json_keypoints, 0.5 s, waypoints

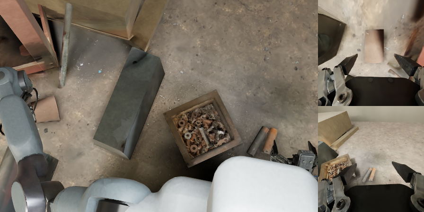R 304 -202 237, 81 14 -57, 15 -99 -2, 101. L 288 625 78, 1 0 -100, 91 41 1, 101. Camera -2 139 1686, 23 4 -97, 19 -98 0
{"right": {"points": [206.7, -218.5, 305.0, 295.1, -142.2, 238.3, 313.7, -262.1, 236.1]}, "left": {"points": [286.4, 624.9, 197.6, 342.9, 649.9, 78.2, 232.2, 600.2, 77.0]}}

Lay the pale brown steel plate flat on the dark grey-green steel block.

{"left": {"points": [284.6, 628.4, 135.7, 340.4, 653.1, 15.8, 229.3, 604.2, 15.5]}}
